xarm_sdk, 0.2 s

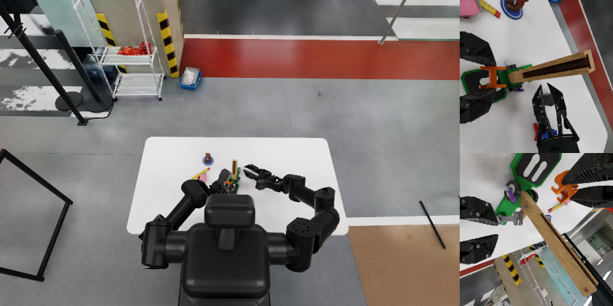R 557 -96 57, 60 72 -34, 63 -18 75, 17. L 449 6 78, 62 -31 -72, -54 -83 -10, 37. Camera -189 -4 1384, 54 0 -84, 1 -100 1
right.set_servo_cartesian([556.5, -96.1, 57.0, 114.1, -34.3, 126.0])
right.set_gripper_position(150)
left.set_servo_cartesian([449.3, 5.7, 78.1, -172.2, -43.2, -38.4])
left.set_gripper_position(331)

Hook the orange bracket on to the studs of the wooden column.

right.set_servo_cartesian([556.4, -95.9, 56.9, 114.1, -34.3, 125.9])
right.set_gripper_position(145)
left.set_servo_cartesian([451.4, -4.2, 76.6, -176.7, -43.7, -25.8])
left.set_gripper_position(0)
